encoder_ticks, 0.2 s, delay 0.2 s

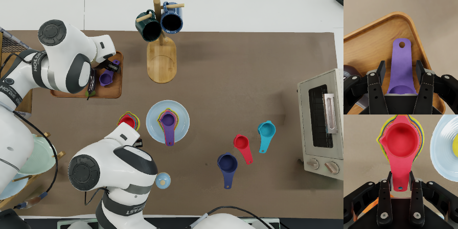R joints 38 34 20 -87 -22 122 61, 437 162 72, 15 1 -99, 10 -100 1, 34. L joints -11 40 -7 -81 3 131 12, 749 255 26, 13 -6 -99, -43 -90 0, 54. Camera 461 -5 753, 11 0 -99, 0 -100 0
2475,2433,2274,1055,1795,3441,2744,34,1927,2504,1970,1128,2079,3537,2183,54

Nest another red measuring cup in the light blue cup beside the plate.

2470,2425,2279,1059,1806,3429,2735,54,1927,2504,1970,1128,2079,3537,2183,10
